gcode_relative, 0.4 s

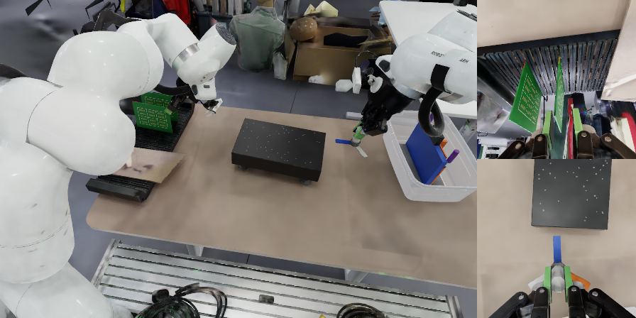R 534 -191 215, 0 34 -94, 100 -1 0, 19. L 628 393 145, 4 58 -81, -100 6 0, 27. Camera -113 37 798, 64 11 -76, 17 -99 0

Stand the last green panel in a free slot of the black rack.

T1 G91 G1 X0.0 Y0.0 Z0.0 A0.0 B0.0 C0.0 S0.2
T2 G91 G1 X-0.2 Y-4.3 Z6.5 A0.0 B0.0 C0.0 S27.6
